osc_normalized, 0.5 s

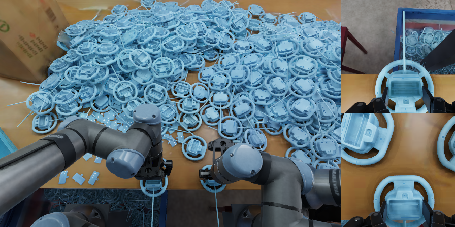R 170 -165 29, 0 0 -100, 0 -100 0, 59. L 165 64 31, -42 1 -91, 0 100 1, 57. Camera 78 -1 750, 45 0 -89, 0 -100 0

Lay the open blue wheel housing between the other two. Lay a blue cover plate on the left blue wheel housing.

[0.024, 0.007, 0.110, 0.007, 0.008, -0.039, -0.68, 0.017, 0.045, 0.124, -0.006, -0.004, -0.009, -0.65]
